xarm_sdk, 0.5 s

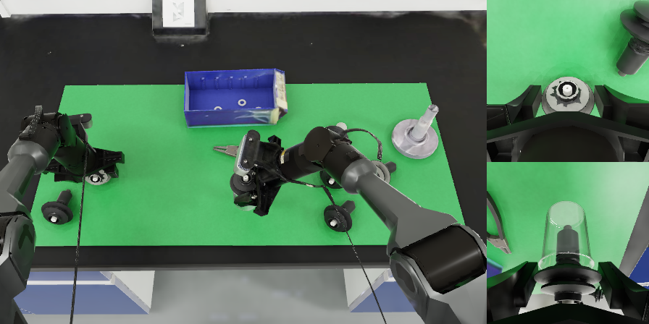R 382 0 90, 11 62 -78, -98 20 2, 65. L 428 326 43, 14 -3 -99, -12 99 -5, 65. Camera -2 -5 849, 50 1 -87, 0 -100 -1
right.set_servo_cartesian([382.4, 0.4, 90.1, 178.7, 39.0, -102.1])
right.set_gripper_position(643)
left.set_servo_cartesian([428.5, 326.1, 43.5, -177.2, 8.0, -172.6])
left.set_gripper_position(648)

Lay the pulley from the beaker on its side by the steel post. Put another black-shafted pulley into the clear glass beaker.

right.set_servo_cartesian([381.2, -23.1, 159.2, 184.0, 34.4, -97.7])
right.set_gripper_position(237)
left.set_servo_cartesian([436.8, 257.7, 77.3, -163.9, 3.8, -155.4])
left.set_gripper_position(244)
